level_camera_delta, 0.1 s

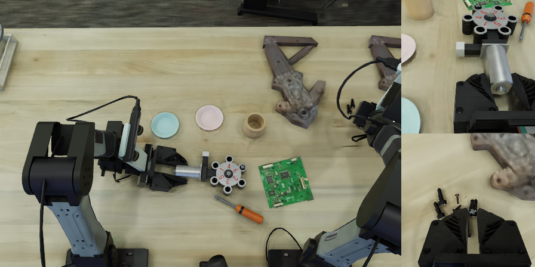R 468 858 405, 34 76 56, 89 -7 -45, 12. L -56 878 244, 95 30 -8, -8 -1 -100, 29. Camera 893, -1 93 38, 100 1 0

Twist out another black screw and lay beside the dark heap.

R501498517510501503488 L500500500500500500471
